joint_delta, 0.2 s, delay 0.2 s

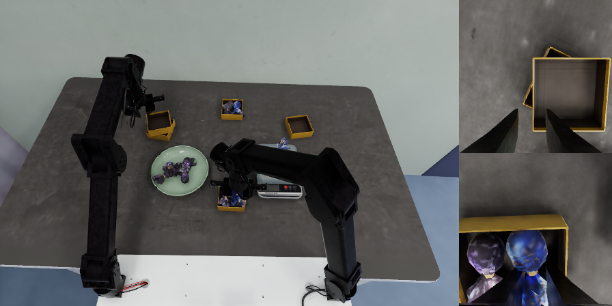R joints 47 115 82 -56 2 51, 261 -35 23, -1 0 -100, -8 -100 0, 17. L joints -1 144 153 -85 -3 -17, 526 295 115, 20 5 -98, 26 -97 0, 23. Camera -105 -11 827, 55 0 -83, 1 -100 0

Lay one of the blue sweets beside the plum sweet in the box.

R499504491510503505485 L500500500500500500499
